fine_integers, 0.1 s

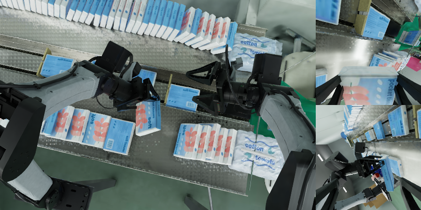R 363 -69 261, 8 92 -39, -34 -35 -88, 97. L 320 61 165, 5 -62 -78, 31 -74 60, 77. Camera 119 -24 901, 26 6 -96, 23 -97 0
36335,-6913,26069,-19372,3860,1497,9742,31988,6104,16499,24409,4074,-672,7750

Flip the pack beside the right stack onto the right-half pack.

36174,-6092,26099,-18713,3991,1721,9820,34084,5001,20470,20700,4479,-930,6662
